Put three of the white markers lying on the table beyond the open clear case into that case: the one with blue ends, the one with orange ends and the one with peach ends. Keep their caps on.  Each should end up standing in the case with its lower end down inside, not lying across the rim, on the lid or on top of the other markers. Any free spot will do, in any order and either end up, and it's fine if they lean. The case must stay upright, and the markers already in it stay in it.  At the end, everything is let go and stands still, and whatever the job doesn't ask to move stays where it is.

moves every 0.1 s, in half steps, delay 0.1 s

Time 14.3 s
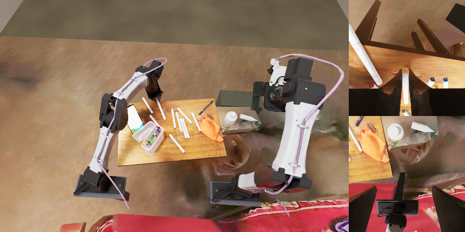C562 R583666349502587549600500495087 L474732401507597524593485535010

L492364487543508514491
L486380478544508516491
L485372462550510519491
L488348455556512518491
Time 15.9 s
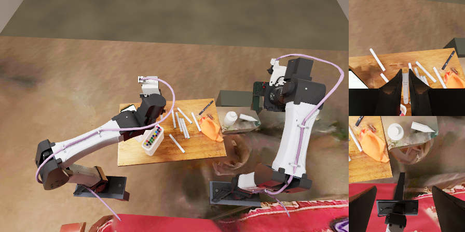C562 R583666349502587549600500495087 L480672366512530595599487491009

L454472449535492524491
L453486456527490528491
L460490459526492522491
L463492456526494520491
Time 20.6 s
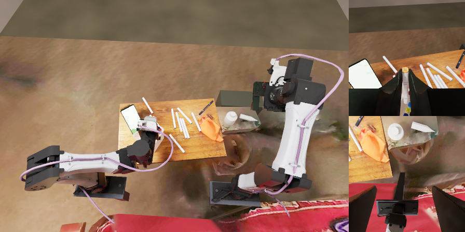C562 R583666349502587549600500495087 L475682348510499599599502490009

L504528501
L504528501
L504528499
L504526499
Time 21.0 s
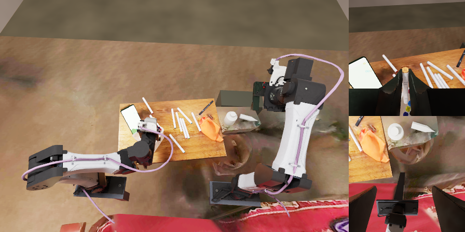C562 R583666349502587549600500495087 L475685348510499599599502490009

L504528499
L504528501
L504526501
L504528501
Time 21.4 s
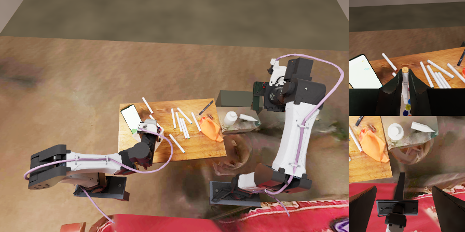C562 R583666349502587549600500495087 L475687347510499599599502490009

L502528500
L502528500
L504528499
L504528501
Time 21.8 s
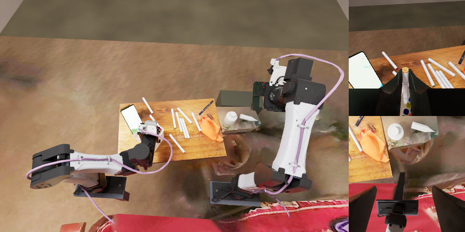C562 R583666349502587549600500495087 L474690347510499599599502490009

L504526501
L502528500499500506491
L502528500
L502528500499500506491
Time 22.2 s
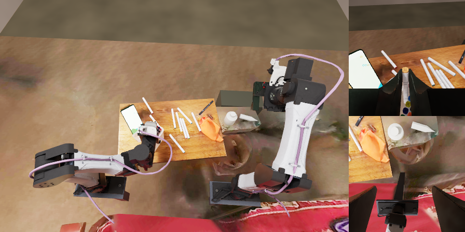C562 R583666349502587549600500495087 L474692347510499599599502490009

L502528502497500507491
L504528501499502506491
L504526499
L502530500497500507491
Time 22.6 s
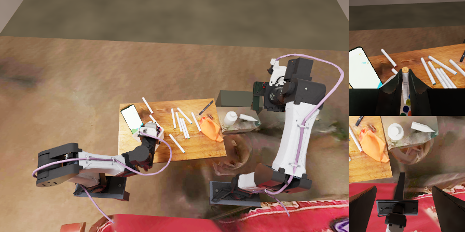C562 R583666349502587549600500495087 L474694347510498599599502490009

L504530499497500507491
L504526501
L504528499
L502528500
